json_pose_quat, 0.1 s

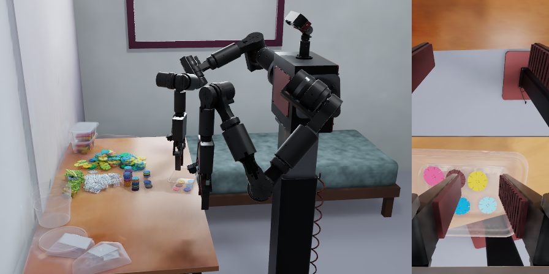R 439 -3 82, 3 -1 -100, -26 -97 0, 38. L 383 458 146, 4 -1 -100, 0 -100 1, 86. Camera 514 1776 855, -10 -93 -34, -99 11 0
{"right": {"position": [0.439, -0.003, 0.082], "rotation": [0.003, 0.991, -0.132, 0.015], "gripper": 0.038}, "left": {"position": [0.383, 0.458, 0.146], "rotation": [0.007, 1.000, -0.002, 0.018], "gripper": 0.086}}

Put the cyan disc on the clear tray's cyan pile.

{"right": {"position": [0.443, -0.004, 0.095], "rotation": [0.001, 0.991, -0.132, 0.014], "gripper": 0.039}, "left": {"rotation": [0.007, 1.000, -0.001, 0.018]}}
